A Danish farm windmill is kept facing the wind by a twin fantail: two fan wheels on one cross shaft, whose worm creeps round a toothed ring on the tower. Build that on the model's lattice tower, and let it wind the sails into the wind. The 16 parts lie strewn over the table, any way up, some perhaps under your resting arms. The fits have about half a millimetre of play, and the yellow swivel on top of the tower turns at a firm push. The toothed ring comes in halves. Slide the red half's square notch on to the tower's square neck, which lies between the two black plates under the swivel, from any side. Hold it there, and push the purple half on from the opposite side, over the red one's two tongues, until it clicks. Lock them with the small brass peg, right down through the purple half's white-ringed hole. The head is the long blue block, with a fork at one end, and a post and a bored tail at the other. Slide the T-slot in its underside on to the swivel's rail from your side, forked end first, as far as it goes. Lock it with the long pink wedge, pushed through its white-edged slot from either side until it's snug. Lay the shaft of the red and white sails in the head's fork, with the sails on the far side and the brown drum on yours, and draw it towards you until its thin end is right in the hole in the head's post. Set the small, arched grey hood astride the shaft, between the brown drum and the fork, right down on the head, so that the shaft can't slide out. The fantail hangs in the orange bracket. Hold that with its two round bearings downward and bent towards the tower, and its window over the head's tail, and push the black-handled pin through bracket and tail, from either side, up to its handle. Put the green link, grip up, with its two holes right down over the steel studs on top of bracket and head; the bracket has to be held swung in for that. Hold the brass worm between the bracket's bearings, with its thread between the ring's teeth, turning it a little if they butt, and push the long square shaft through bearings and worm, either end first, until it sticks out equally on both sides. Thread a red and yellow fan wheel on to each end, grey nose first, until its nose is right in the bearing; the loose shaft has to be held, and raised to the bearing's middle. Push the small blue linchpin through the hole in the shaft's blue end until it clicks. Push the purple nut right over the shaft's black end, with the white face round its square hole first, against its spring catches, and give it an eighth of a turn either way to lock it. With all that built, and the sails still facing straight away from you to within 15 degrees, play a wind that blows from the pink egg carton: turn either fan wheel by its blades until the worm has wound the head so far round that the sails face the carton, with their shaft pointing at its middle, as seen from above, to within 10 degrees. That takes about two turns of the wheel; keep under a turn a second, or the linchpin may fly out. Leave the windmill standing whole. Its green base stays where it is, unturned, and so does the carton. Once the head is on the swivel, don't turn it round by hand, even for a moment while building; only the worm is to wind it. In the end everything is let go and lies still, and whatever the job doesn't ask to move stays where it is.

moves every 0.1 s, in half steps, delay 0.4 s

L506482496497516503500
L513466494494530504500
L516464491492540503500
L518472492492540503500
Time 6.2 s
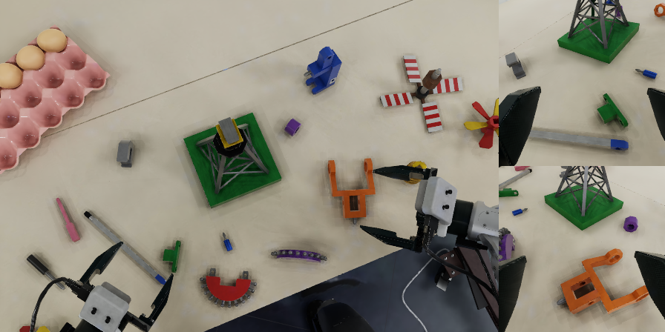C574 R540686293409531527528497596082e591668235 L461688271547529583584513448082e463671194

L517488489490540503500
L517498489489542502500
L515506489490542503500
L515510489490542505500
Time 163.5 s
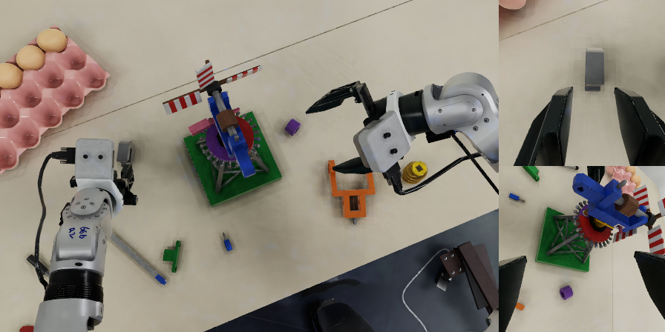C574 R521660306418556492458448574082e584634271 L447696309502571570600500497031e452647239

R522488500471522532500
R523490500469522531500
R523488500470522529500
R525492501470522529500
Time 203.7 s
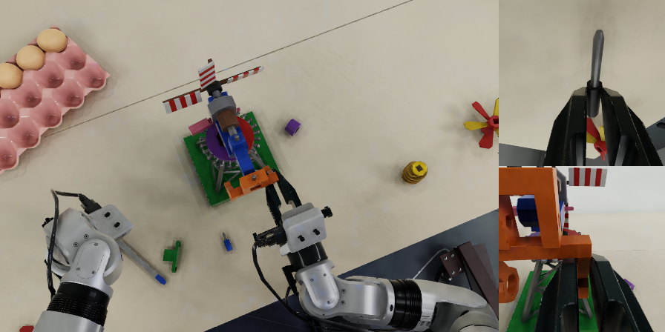C574 R504674300461498592592499539008e567679253 L435698267483597481573499431010e449646235

L502514505503496499491e505496510
L503514503
L503510503
hold
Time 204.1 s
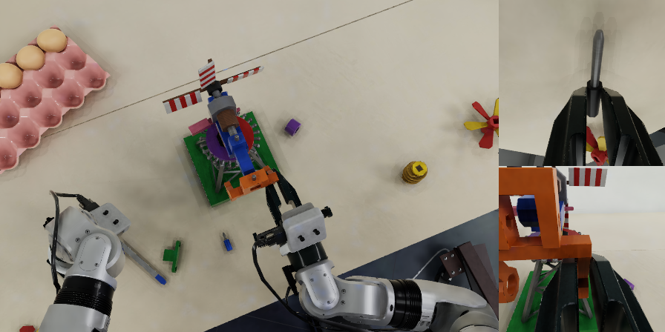C574 R504674300461498592592499539008e567679253 L434702267483596480576500435010e451648237

hold
hold
hold
L501504503
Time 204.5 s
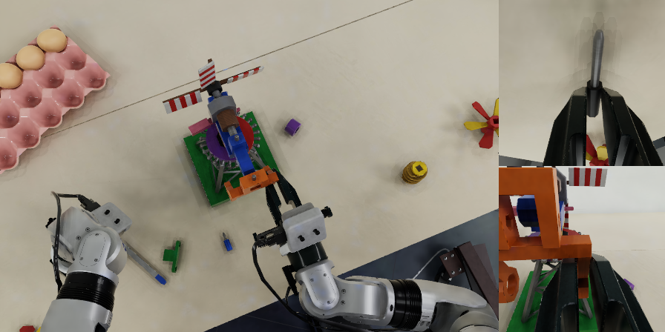C574 R504674300461498592592499539008e567679253 L434704267484597480577500436010e451648238

L501510503
L501512503
L500512500
L500512500
L500508500
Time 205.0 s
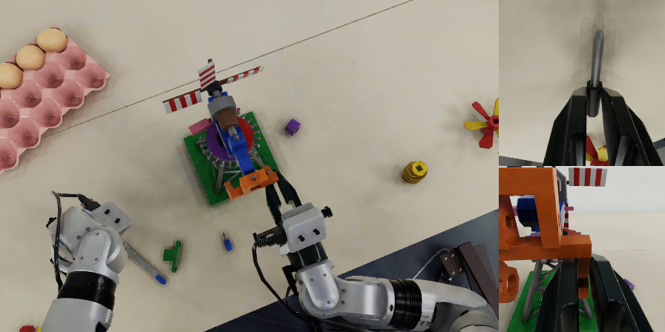C574 R504674300461498592592499539008e567679253 L434704268483597480577500436010e451648238

hold
hold
hold
L500500500501500498522
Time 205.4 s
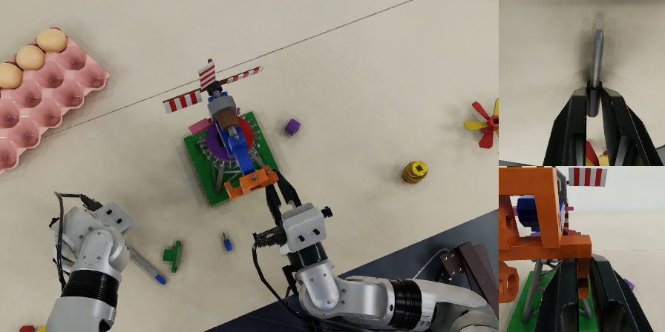C574 R504674300461498592592499539008e567679253 L434706268483597480577500436010e452649239

L500500500501500498522
L500500500501500498516
hold
hold
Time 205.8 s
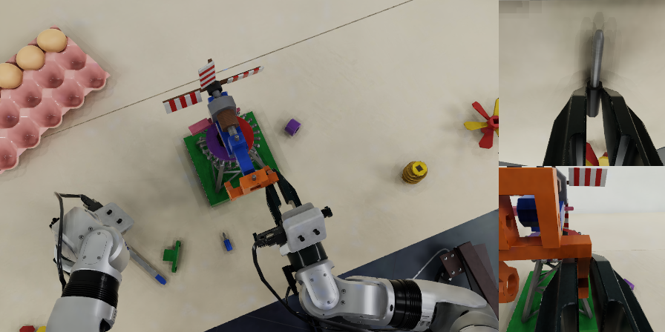C574 R504674300461498592592499539008e567679253 L434707268484597480577500436015e452649239

hold
hold
L503478503
L506458507
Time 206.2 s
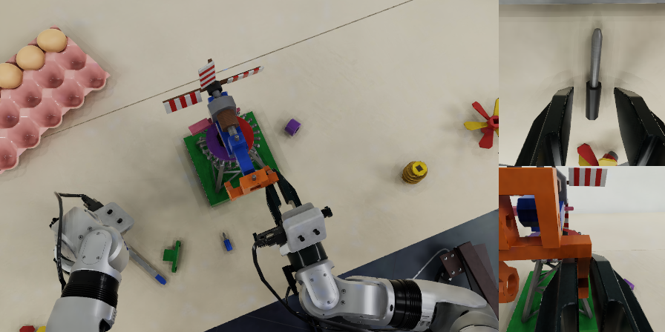C574 R504674300461498592592499539008e567679253 L434707268484597481576500436031e452649238

L505454504509500493500
L499464497519502484500
L498478493528502477500
L503488497532506472500
L502490501534506472494
L501488503537506471494
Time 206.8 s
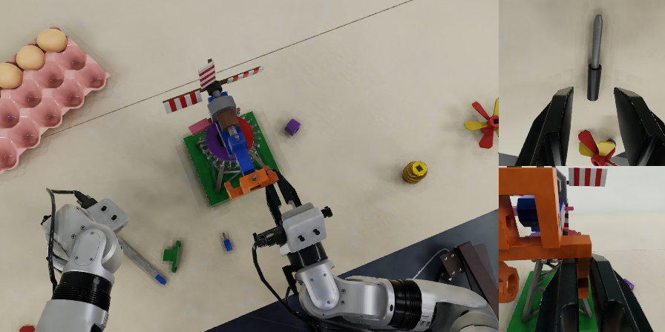C574 R504674300461498592592499539008e567679253 L434701268486598483577500437031e450646236

L499488504537504471500
L499486504537504471500
L497486503538504474500
L494484500538502474500
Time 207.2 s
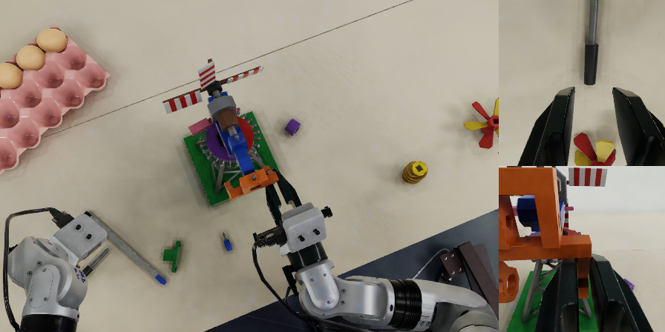C574 R504674300461498592592499539008e567679253 L432699264501600499578498437027e445644225

L493484502538502474500
L490482503538502474500
L492486503528502483500
L499492508516502491500
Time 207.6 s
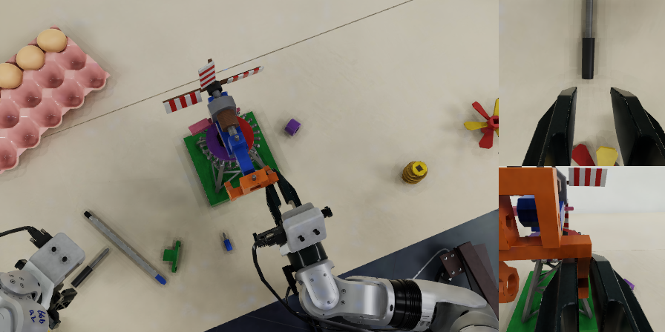C574 R504674300461498592592499539008e567679253 L430699262517597518577498436025e443643216

L503500510508500497500
L503510508506500496500
L507514509506500496500
L506514507504500495500
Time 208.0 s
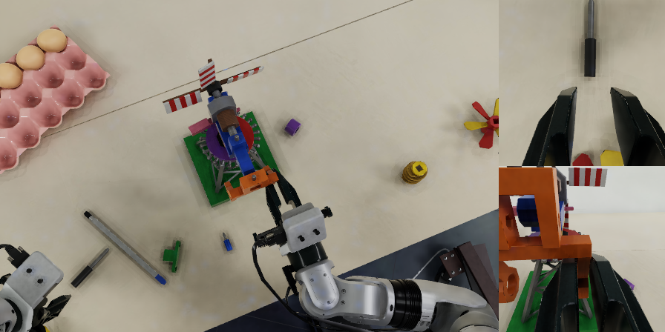C574 R504674300461498592592499539008e567679253 L429698261529589534576499436025e443644211

L503508503
L502504501
hold
hold
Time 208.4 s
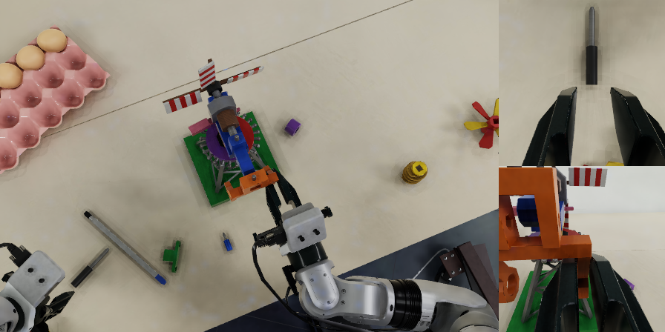C574 R504674300461498592592499539008e567679253 L430699262532588536576500435025e443645212

hold
L508510507496500500500
L512518513492500503500
L512522513490500505500
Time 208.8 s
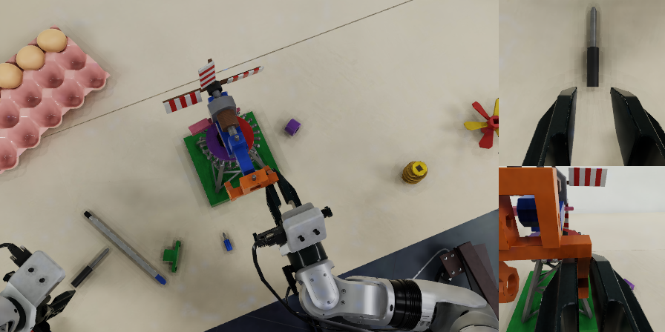C574 R504674300461498592592499539008e567679253 L430700263532587537576499436025e444646212

L508518507490500505500
L505516504493500502500
L504516501
L504518501
L503514503
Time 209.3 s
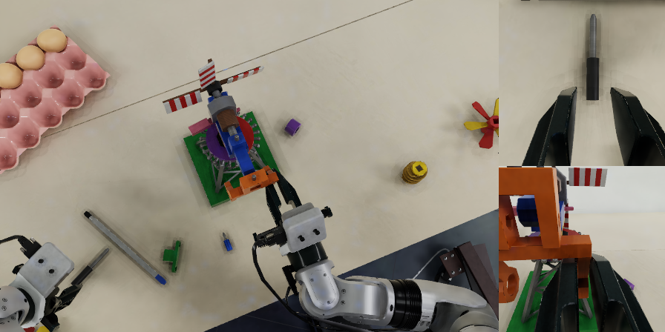C574 R504674300461498592592499539008e567679253 L432702265531589534576498435025e444647214

L501510503
L501508503
L501506503
L501506503
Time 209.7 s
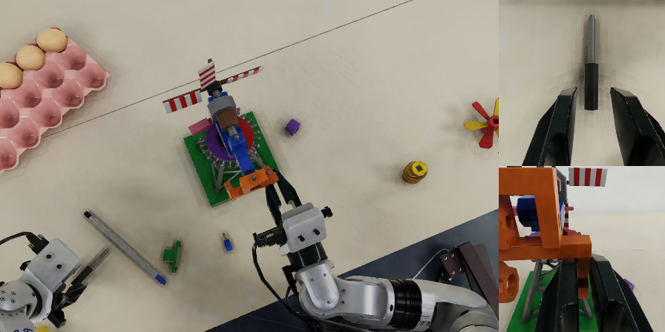C574 R504674300461498592592499539008e567679253 L433705266532589532576496435025e444649216

L499504502
hold
L499500502499500502475
L502500501499500502475
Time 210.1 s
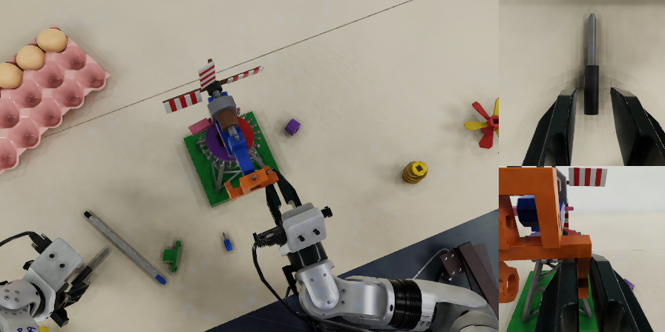C574 R504674300461498592592499539008e567679253 L433706266531589532576496436025e445649217

L500500500499500502489
L500500500499502502491
L498500499499500502491
L499500497500500500491
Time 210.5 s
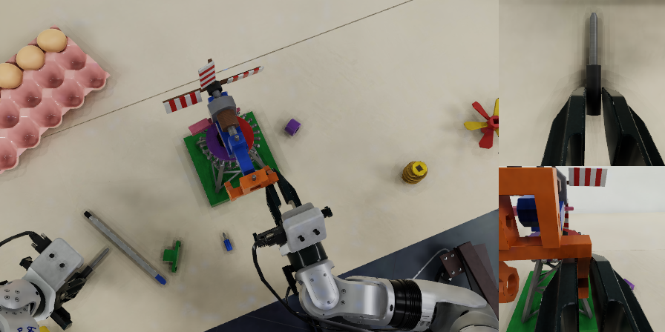C574 R504674300461498592592499539008e567679253 L433706266531589532577497436011e445650217

hold
hold
hold
hold
